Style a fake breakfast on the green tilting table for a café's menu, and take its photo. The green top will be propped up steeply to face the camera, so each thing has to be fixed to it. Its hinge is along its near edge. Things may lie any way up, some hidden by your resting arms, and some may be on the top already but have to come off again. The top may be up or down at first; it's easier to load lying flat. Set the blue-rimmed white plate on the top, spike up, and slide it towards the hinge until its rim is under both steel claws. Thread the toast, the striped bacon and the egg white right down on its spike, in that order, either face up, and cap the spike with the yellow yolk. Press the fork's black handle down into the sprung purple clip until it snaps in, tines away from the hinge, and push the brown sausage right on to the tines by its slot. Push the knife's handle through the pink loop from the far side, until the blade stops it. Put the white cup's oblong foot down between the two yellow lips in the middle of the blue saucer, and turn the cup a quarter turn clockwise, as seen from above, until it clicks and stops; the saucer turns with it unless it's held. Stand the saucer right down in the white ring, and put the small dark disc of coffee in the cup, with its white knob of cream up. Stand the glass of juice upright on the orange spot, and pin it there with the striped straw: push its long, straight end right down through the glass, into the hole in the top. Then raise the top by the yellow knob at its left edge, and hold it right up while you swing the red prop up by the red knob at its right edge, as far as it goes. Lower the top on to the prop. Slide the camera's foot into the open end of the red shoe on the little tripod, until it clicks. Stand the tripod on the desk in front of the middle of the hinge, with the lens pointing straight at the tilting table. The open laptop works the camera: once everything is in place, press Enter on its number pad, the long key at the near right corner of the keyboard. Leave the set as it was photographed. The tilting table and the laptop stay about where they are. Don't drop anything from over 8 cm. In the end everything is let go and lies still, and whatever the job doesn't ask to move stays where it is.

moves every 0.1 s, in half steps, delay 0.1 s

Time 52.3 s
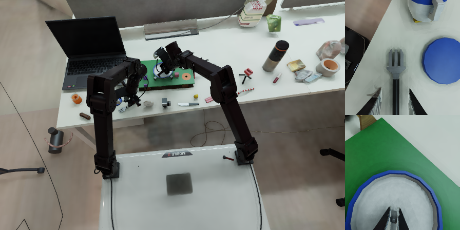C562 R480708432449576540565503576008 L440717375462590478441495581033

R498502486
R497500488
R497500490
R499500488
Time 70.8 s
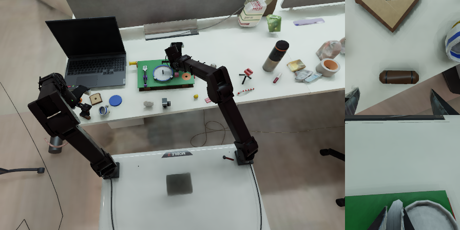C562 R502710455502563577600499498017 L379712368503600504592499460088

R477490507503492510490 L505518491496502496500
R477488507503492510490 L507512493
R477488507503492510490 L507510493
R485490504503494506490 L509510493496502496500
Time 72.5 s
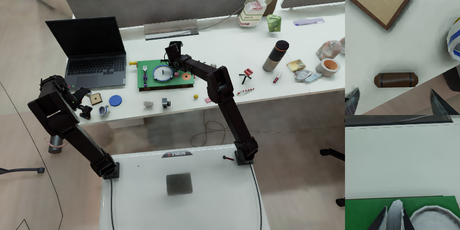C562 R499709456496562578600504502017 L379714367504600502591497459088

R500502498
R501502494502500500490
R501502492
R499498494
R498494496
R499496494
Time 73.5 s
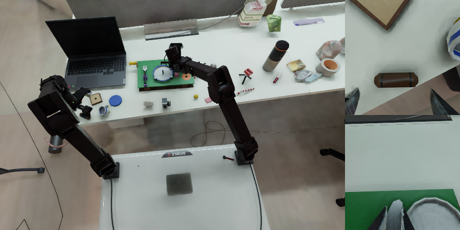C562 R500709453496562578600504503017 L379714367504600502591497459088

R499500490
R499500490
R499500488
R500502486
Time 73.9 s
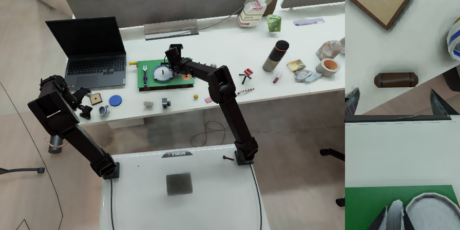C562 R500709451496562579600503503017 L379714367504600502591497459088

R500502484
R500502484
R499502488
R499502488
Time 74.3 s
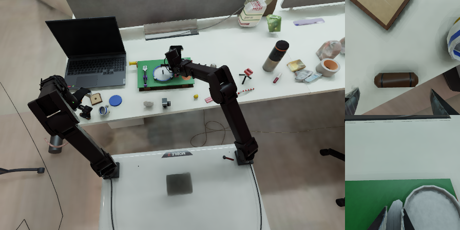C562 R500709448496561579600503503017 L379714367504600502591497459088

R500502486
R499502488
R499502488
R502502486
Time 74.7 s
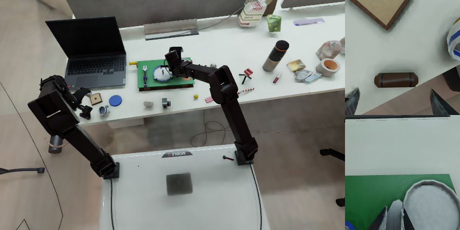C562 R500709446496561579600503503017 L379714367504600502591497459088

R499502488
R499502488
R500502486
R499502488
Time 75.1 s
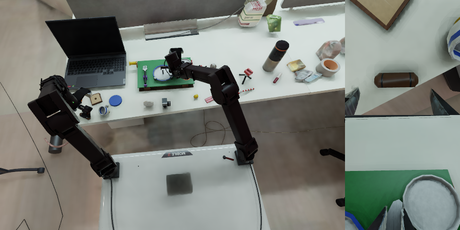C562 R500709443496561579600503503018 L379714367504600502591497459088

R499502488
R502502486
R501502488
R500504486
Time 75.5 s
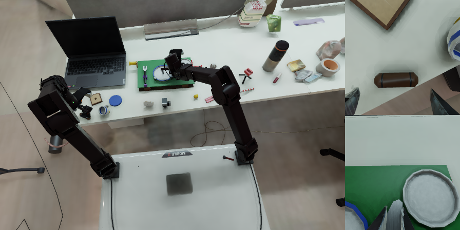C562 R500709441495561579600503503018 L379714367504600502591497459088

R500504486
R500504486
R501504492
R501504494
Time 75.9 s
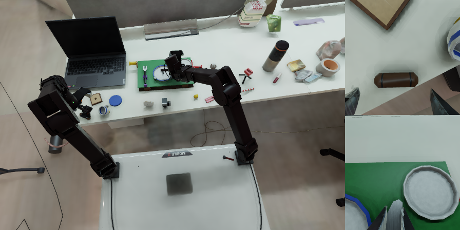C562 R500709440495561579600504503018 L379714367504600502591497459088

R501506494
R501506494
R501506494
R501506494
R501506494
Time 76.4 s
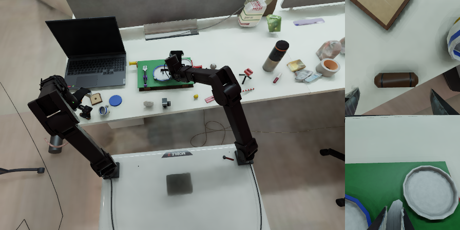C562 R500709440495560580600505502018 L379714367504600502591497459088

R501506494
R500500500500500500490
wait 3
R500500500500500500516 L500508500
R500500500500500500516 L500516500500498500500
R501480490500500500513 L500522498
R504460482 L500522498500496500500
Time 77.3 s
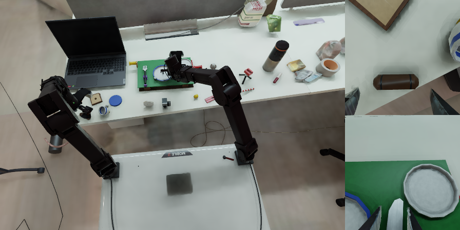C562 R500709438495561579600504503032 L379717366505600502591496459088

R510456481 L500522500
R516468482500498502500 L500522502
R522486484 L500522502
R519492488 L500522502500496500500
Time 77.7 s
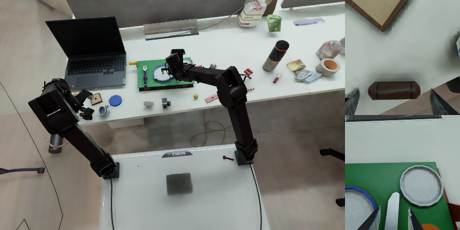C562 R503701434495561579600505503033 L380720366505600502592496460088

R517494492 L500516500
R517494494500496500500 L500510500
R517494494 L500506500
R517496494
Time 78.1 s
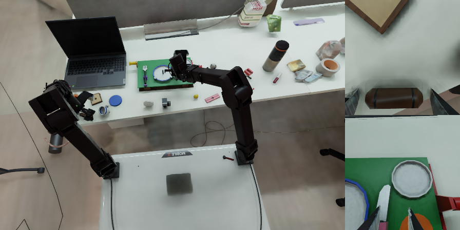C562 R507701431495562578600504503033 L379722366505600502592496461088

R517498494 L500502500500498500460
R517496494500496502500 L500502500500498500460
R517496494 L500502500500498500460
R515498494 L500502500500500500460
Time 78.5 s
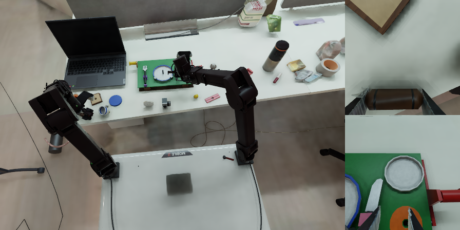C562 R511701428494563578600504504033 L379722366505600502592496462064

R515500494 L500502500500500500460
R515498494502496502500 L500502500500500500460
R515496492 L504478500502498500490
R515496492 L508454501
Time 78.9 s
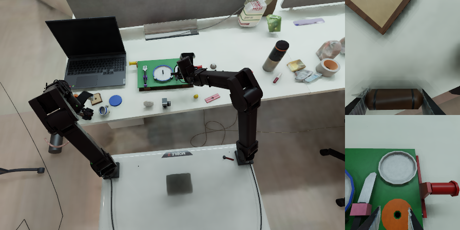C562 R514701425494563577600504505033 L379722366505600502592496462064

R511498493502496502500 L522432503508496499490
R510496497 L533424508512494497490
R508496497500496502500 L539426511512492497490
R504496500 L542432517512490497490
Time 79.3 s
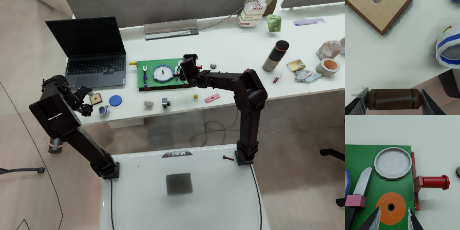C562 R517700423493563577600504506033 L384709368505600508594498465064

L546436521515488496490
R498502504 L548438524517488496490
R498502504 L551444528519488496490
L554448534521486496490
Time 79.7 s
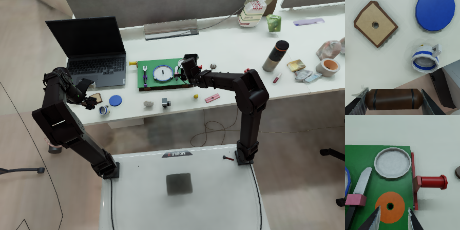C562 R517700423492564577600504507033 L393699372506598518596500471064

L556456541521486496490
L553462546521486496490
L553470548521486496490
L553472550521484496490
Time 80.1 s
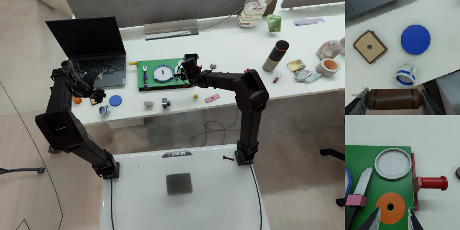C562 R517700423491563577600505508033 L404693379506595530598500478064

L552476552520484498490
L550480554520484500490
L548482554520486500490
L546484556520486500490
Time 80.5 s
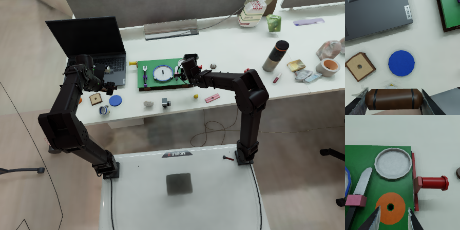C562 R517700423491563577600505508033 L416690388506591541599500485064

L546488558518486500490
L545492560518486498490
L545488562518486498490
L545484564520486500490
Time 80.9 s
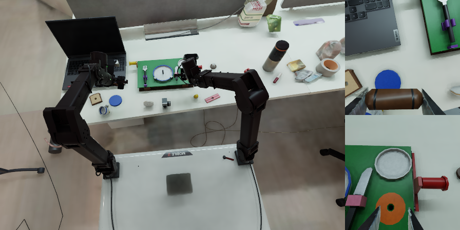C562 R517700424491563577600505508033 L426690398504587548600500492064

L545484564518486500490
L545486564518488500490
L543486563518488500490
L543486561518488500490
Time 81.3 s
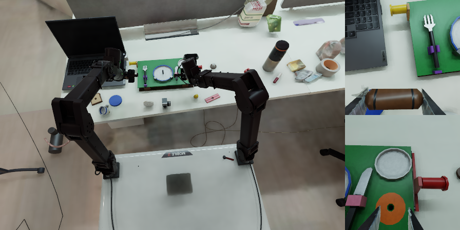C562 R517700424491563577600505508033 L436691408502583555600499497064

L543486563518488500490
L545486564516490500490
L543488565516490500490
L541488565516490500490
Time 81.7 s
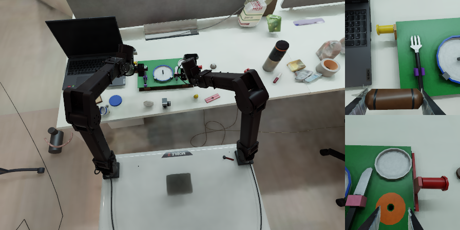C562 R517700424491563577600505508033 L446691419500579561600499502064

L539490565516490500490
L539492567514490500490
L532498568514492500490
L528504568512492499490
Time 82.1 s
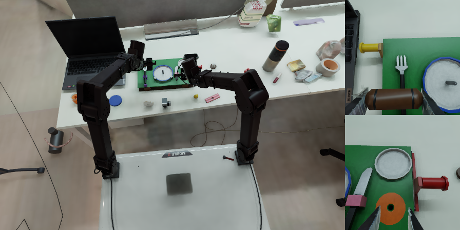C562 R517700424491563577600505508033 L454694430498576565600497506064

L519504559512492499490
L513502548510494501490
L506498539510496501490
L501496530508496501490
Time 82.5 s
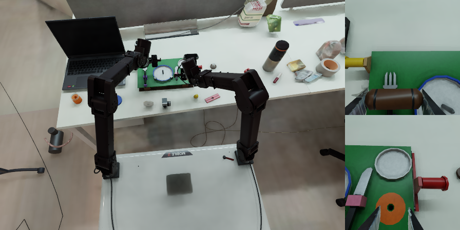C562 R517700424491563577600505508033 L457698438497574567600497508064

L499496528508496501490
L497496528508496501490
L495498528508496501490
L493498527508496501490
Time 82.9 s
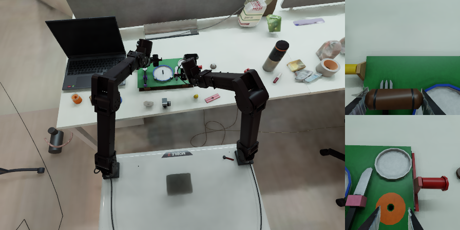C562 R517700424491563577600505508033 L458701442497574567600497508064

L491500525508496501490
L491500525508496501490
L491500525508498501490
L491500523508498501490
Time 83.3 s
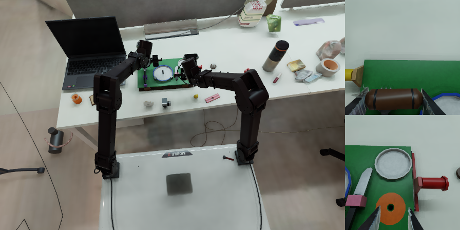C562 R517700424491563577600505508033 L457705444496573568599496509064

L491500523508498501490
L491500523508498501490
L492500521506500501490
L490500521506500501490
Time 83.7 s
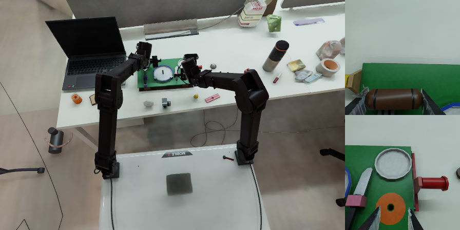C562 R517700424491563577600505508033 L456709447496573568599496510064

L492498521506500501490
L492496519508500501490
L494494517508500503490
L492496515506500503490
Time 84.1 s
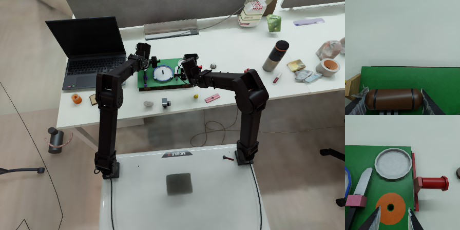C562 R517700424491563577600505508033 L454711449496572569599496510064

L490500513
L490496515506498501490
L492490513506498501490
L497488512506500501490
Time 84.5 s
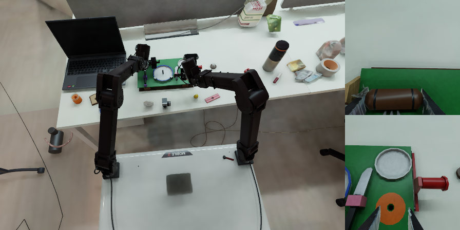C562 R517700424491563577600505508033 L453714449496573569599496510064

L497488510
L497488510
L497488508
L497488508
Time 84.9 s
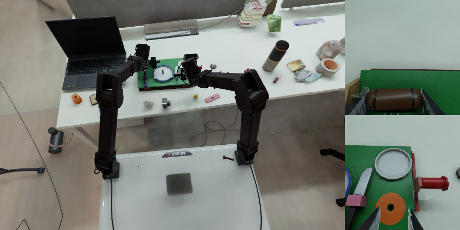C562 R517700424491563577600505508033 L453714450496572569599496510064

L497488508
L497490506
L498494504
L498496502
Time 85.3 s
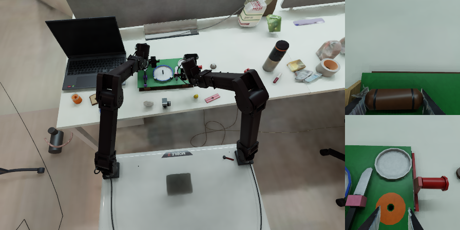C562 R517700424491563577600505508033 L453713450496571570599496510064

hold
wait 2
L498500498504500498490
L498504498506500499490
L499502492
